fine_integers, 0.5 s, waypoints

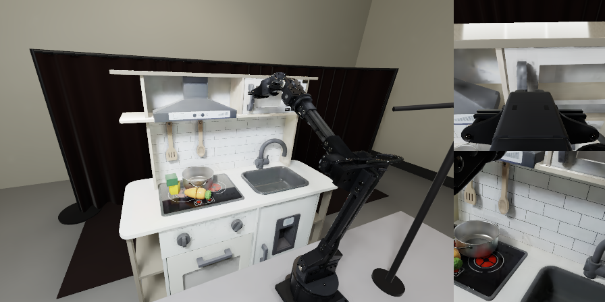R 371 -38 333, 96 -6 -26, -6 -100 -1, 9. Camera -197 337 396, 84 -40 -37, -42 -91 3
37135,-3774,33274,24711,-904,18888,884

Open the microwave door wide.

37017,-3731,32781,24845,-792,18794,4170
